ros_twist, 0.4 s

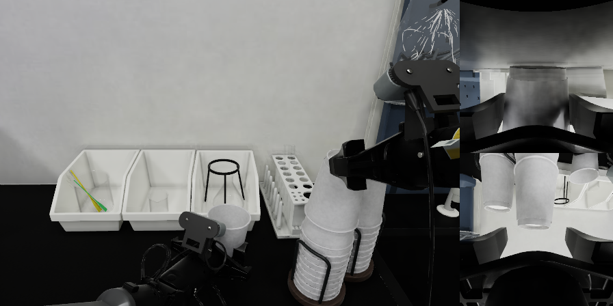R 444 -213 302, 85 16 -50, -18 98 0, 85. L 576 -32 46, 84 -48 -26, 50 87 0, 73. Camera 96 -13 488, 90 -4 -44, -4 -100 2

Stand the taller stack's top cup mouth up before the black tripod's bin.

right_twist: {linear: {x: 0.000, y: 0.000, z: 0.000}, angular: {x: 0.00, y: 0.00, z: 0.00}}
right_gripper: {position: 0.086}
left_twist: {linear: {x: -0.001, y: 0.001, z: 0.001}, angular: {x: 0.00, y: 0.00, z: 0.00}}
left_gripper: {position: 0.085}
